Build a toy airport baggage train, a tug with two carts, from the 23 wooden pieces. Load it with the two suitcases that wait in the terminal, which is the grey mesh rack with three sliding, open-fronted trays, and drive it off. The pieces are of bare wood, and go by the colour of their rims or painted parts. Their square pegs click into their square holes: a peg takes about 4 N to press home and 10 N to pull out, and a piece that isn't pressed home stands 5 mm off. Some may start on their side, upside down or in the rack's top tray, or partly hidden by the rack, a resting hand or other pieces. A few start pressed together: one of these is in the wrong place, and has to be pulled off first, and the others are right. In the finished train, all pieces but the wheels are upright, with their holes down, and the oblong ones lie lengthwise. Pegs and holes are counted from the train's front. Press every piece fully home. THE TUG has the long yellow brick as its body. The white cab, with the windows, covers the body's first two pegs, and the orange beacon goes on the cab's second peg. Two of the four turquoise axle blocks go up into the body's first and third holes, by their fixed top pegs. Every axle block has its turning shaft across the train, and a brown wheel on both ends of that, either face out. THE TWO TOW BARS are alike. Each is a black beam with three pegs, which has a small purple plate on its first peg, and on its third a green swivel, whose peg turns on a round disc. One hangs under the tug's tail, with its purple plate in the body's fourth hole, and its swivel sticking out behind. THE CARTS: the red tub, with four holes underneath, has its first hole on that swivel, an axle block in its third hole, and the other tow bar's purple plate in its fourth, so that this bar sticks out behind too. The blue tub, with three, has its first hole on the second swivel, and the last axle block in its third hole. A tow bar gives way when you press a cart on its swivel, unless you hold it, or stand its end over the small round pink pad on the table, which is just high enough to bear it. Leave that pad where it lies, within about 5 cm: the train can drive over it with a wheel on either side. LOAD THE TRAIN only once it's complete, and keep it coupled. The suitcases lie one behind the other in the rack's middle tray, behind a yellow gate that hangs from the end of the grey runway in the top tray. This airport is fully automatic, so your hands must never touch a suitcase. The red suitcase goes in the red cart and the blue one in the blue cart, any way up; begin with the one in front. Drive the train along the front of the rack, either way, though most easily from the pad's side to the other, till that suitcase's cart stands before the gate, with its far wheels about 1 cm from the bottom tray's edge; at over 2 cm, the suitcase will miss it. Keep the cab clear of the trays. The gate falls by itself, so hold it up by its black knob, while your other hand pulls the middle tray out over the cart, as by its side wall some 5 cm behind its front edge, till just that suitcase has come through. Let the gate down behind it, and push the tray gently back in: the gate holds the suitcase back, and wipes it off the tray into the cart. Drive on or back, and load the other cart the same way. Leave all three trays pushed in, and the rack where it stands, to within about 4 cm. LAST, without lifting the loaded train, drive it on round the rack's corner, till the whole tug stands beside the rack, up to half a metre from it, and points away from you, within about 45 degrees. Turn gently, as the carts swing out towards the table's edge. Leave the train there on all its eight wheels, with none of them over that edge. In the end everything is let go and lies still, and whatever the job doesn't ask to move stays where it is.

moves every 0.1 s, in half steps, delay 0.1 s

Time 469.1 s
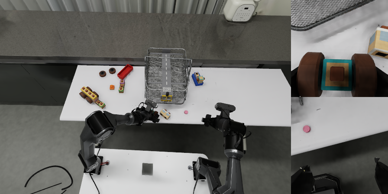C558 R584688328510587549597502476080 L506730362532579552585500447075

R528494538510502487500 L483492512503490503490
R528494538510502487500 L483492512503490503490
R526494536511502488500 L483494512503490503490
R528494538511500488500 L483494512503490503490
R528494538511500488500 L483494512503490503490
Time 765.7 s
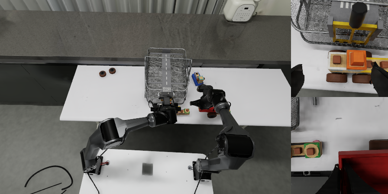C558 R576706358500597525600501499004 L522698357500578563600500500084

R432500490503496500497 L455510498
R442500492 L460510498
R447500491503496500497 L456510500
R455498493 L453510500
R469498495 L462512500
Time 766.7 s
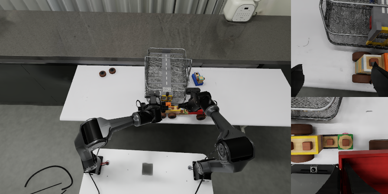C558 R560707355498597525600502502004 L506696357500579562600499501084

R502498504 L484518499
R500498503 L484518499497502506500
L482518499497502506500
L479518499497502506500
L484518499497500506500
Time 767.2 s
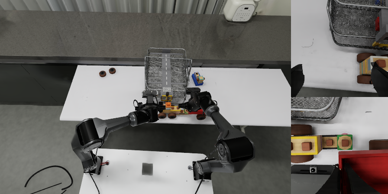C558 R560706355498597525600501502004 L503696357500578562600499501084

L490520499497500506500
L496520499497500506500
L497520497494502506500
L497520497494502506500
L497520497496500504500
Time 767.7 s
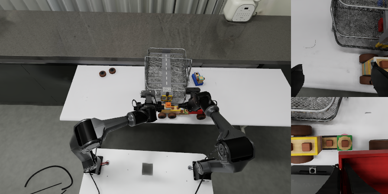C558 R560706355499597526600501502004 L501696358500578562600499501084

L498522496496500504500
L498522496496500504500
L498522496494500506500
L498522496494500506500
L498522496496500504500
L498522496496500504500
L498522496496500504500
L498522496494500506500
L500522497494500506500
L500520497496500504500
L498522496496500504500
L498522496496500504500
L500520497494500506500
L500522497494500506500
L498522496494500506500
L498520496496500504500
L498522496496500504500
L500522497496500504500
L498522496494500506500
L498522496494500506500
R499506507 L498522496494500506500
R499510516 L498522496494500506500
R498518526501500499497 L498522496496500504500
R497522533 L500520497496500504500
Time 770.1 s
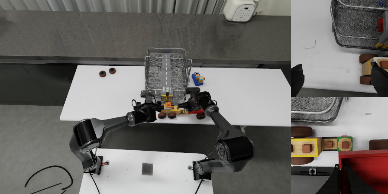C558 R560707356499597526600501502004 L501695358501578562600499501084

R495520534503502500497 L498520496496500504500
R495514531 L500520497496500504500
R496510527 L500520497496500504500
R498508523503500500497 L500520497496500504500
R499508516 L500520497496500504500
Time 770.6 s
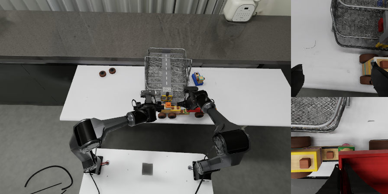C558 R560711361500596526600500501004 L501695358501578562600499500084

R499510510 L498520496496500504500
R499512507 L500520497496500504500
R499516504 L500516497
R500514503 L500514497
R501510501 L500512497
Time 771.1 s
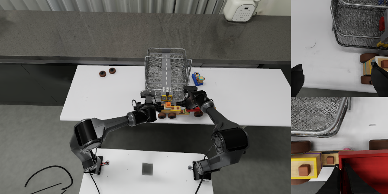C558 R559713362499596528600500501004 L501696358500578562600499501084

R501506501 L500512497
L500512497
L499510499
L499508499
L499504499
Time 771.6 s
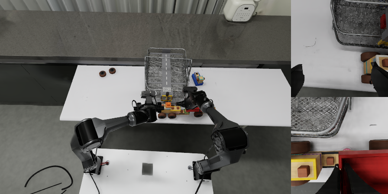C558 R559714362499596528600500501004 L501697357499579561600500500084

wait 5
R500504500
R500506500
R500506500
R500506500
R500504500
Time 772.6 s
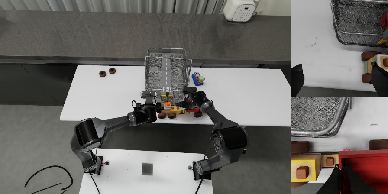C558 R559715362500596527600500502004 L501698357499579561600501500084

R500504500
R500504500
hold
R500502500
hold
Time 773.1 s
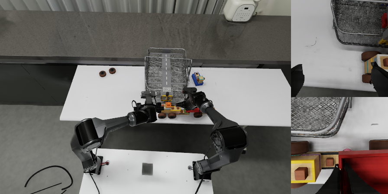C558 R559716362500596527600500502004 L501698357499579561600501500084

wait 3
R504500501
R506500503
R506500503
R507500501
R504500501
R500500503
R500502500
hold
hold
R500502500
R500504500
R500506500
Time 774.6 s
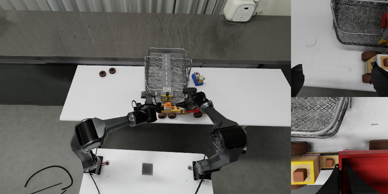C558 R560716362500596528600500501004 L501698357499579561600501500084

hold
hold
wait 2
R500502500
R499506499
R499508499
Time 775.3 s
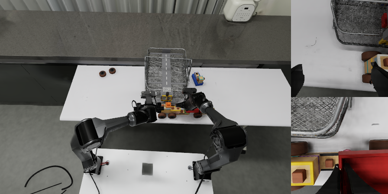C558 R560717362500596528600500501004 L501698357499579561600501500084

R499508499
R500520489493500499497
R501534476486500498497
R504542470482502499497
R506546462479504499497
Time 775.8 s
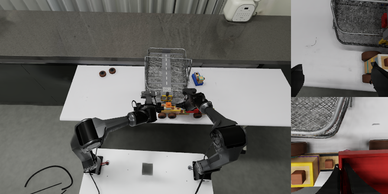C558 R560718362500596527600500502004 L501698357499579561600501500084

R506544459474502498497
R505546457470502499497
R505544457473502502497
R505542460480504506497
R503544459483504500497
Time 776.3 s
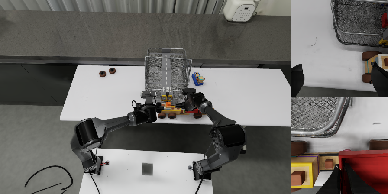C558 R560719362500597526600500502004 L501698357499579561600501500084

R505546457484504496497
R503546459480504492497
R503544459476504491497
R504528473483504498497
R503512489492502503497
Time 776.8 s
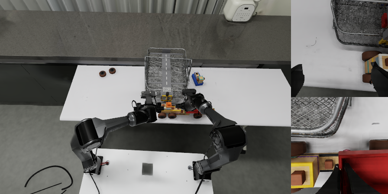C558 R560719362501596528600498501004 L501698357499579561600501500084

R503504494494500503497
R500498500500498503497
hold
hold
hold
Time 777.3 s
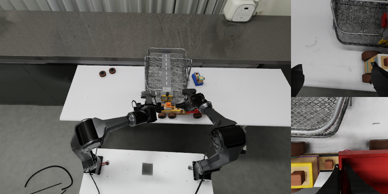C558 R560719362500596528600499501004 L501698357499579561600501500084

hold
hold
hold
hold
hold
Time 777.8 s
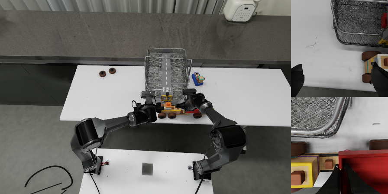C558 R560719362500596528600500502004 L501698357499579561600501500084

R501502499497500500514
R501502499497500500514
R500502497497502500510
R499500499
hold
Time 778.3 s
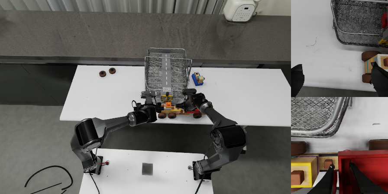C558 R560719362500596528600500502016 L501698357499579561600501500084

hold
hold
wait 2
R500486497
R498474493
R498458487
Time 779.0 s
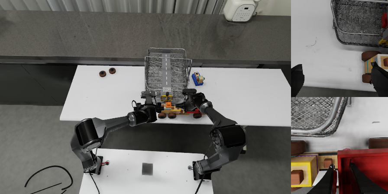C558 R560718362500597526600500501016 L501698357499579561600501500084

R497444483
R504440487506500500500 L523488499503500500500
R512440490507502498500 L544478498507500498500
R533450501515504495500 L565466496511500497500
R551460510524508492500 L576460490514500497500
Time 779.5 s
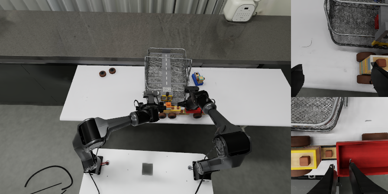C558 R561708360500596528600500500016 L505697357500578562600500500084

R554470516525508491500 L565462493514498497500
R561474520528508488500 L563480489516498498500
R567472525532510486500 L565498487517496497500
R557474524531508488500 L555502489515498495500
R558476538534506488500 L548502490515498495500
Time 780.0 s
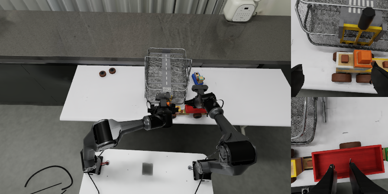C558 R572703362508590542600494493016 L521696355502574567600498499084

R561478555535506486500 L542496490514498494500
R554480554532504486500 L535490492514498494500
R552478561535502486500 L518484495511498497500
R554480568536498488500 L504476501508498497500
R545482560532498489500 L496472504507498498500
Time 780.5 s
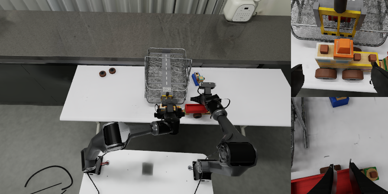C558 R583700370518579558598488486016 L528701352504571570600496499084

R543478565538492489500 L496472504507498498500
R544472570542488490500 L496472504507498498500
R539472573548480493500 L496472504507498498500
R527472570548474496500 L496472504507498498500
R509478561545468502500 L496470504507498498500
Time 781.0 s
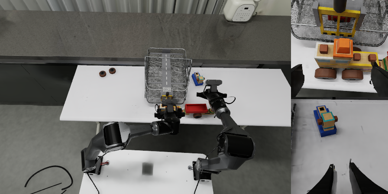C558 R594698383519563575598486487016 L529701352504571571600495499084

R497480552540462508500 L496474504507498498500
R491488553536462512500 L496480502
R490492551529466513500 L497482500
R494488550524472512500 L497482500
R497480544524478512500 L497484500
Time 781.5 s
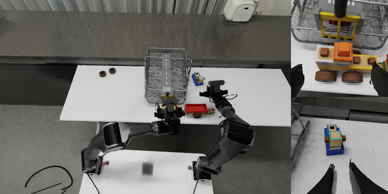C558 R596702394499548588599492506016 L528699353503569572600495500084

R495474534521484509500 L497484500
R496472527520488508500 L497484500
R498470523520490508500 L497484500
R499470521520490508500 L497484500
R499470521520490508500 L497484500
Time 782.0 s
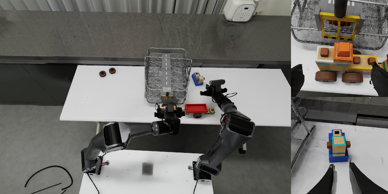C558 R597705398491544589599496512016 L528699353503569572600496500084

R499468521519490507500 L499488499
R499466521520490505500 L499492499
R498462517519492507500 L500496500
R496460513517494505500 L500496500
R495456509516496504500 L500496500
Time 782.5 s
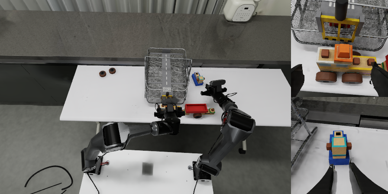C558 R598707400486542590599498517016 L528698353503569573600495500084

R495454509516496504500 L500496500
R496456507516498504500 L500496500
R496454507517498505500 L500496500
R496456507517498505500
R496456507517498505500
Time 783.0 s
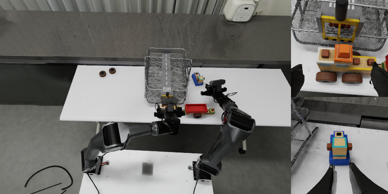C558 R597707401485542590598497518016 L528698353503568573600495500084

R496456507514498505500
R497456506514500505500
R497456506514500505500
R497456506516500504500
R497456506516500504500
R497456506516500504500
R497456506514500505500
R497458506514500505500
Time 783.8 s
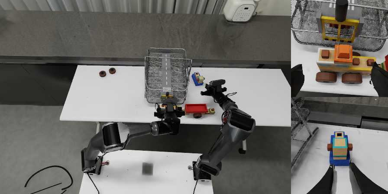C558 R597707401485541590598497518016 L528697353504568573600495500084

R497456506514500505500
R496456507516498504500
R497456506514500505500
R497456506514500505500
R497456506514500505500
R497456506516500504500
R497458506516500504500
R497460506513498504500
R496462504511498503500
R496464504511498503500
R496464504511498503500
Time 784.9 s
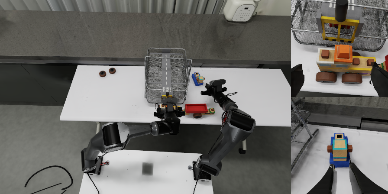C558 R597707401485540590598498518016 L528697353504568573600495500084

R496464504511500503500
R496464504511500503500 L497510509499500501500
R496464504511498503500 L493520516499500504500
R496464504511498503500 L492536526496500507500
R496464504511498503500 L492548531495502509500
R496464504511500503500 L495548526495504509500
R496464504511500503500 L498548523496504507500
R496464504511498503500 L499546518497504506500
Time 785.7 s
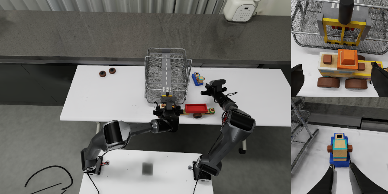C558 R597707401484540590598498518016 L527701357502569572600497500084

R496464504511498503500 L499544521497504506500
R497464503511500503500 L498540520496502504500
R496464504511500503500 L499534516
R496464504511498503500 L499532513
R496464504511498503500 L500530514
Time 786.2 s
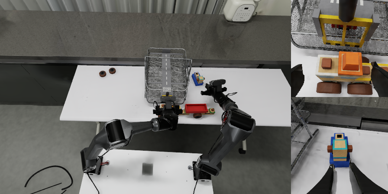C558 R597707401484540590598498518016 L527705360501570572600499500084

R496464504511500503500 L502530516
R496464504511500503500 L500530517
R496464504511498503500 L500526511
R496464504511498503500 L502520507
R496464504511500503500 L502516504
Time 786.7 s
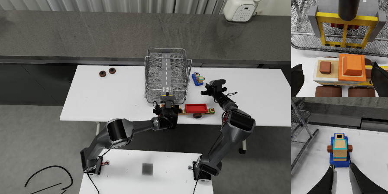C558 R597707401484540590598498518016 L527708362501570572600499500084

R496464504511500503500 L500516503
R497464503511498503500 L500516503
R496464504511498503500 L500518503
R496464504511500503500 L500516503
R496464504511500503500 L500516503
R496464504511498503500 L500516503
R496464504511498503500 L500518503
R496464504511498503500 L500516503
R496464504511498503500 L500514503
R496464504511500503500 L497514503
R496464504511500503500 L499512501
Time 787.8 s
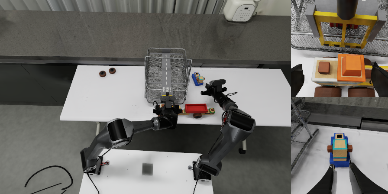C558 R597707401484540590598498518016 L527708362501570571600499499084

R496464504511498503500 L499512501
R496464504511498503500 L499512501
R496464504511500503500 L499512501
R496464504511500503500 L499512501
R496464504511498503500 L499512501
R496464504511498503500 L499508501
R496464504511500503500 L500504500
R496464504511500503500 L499502499
R496464504511498503500
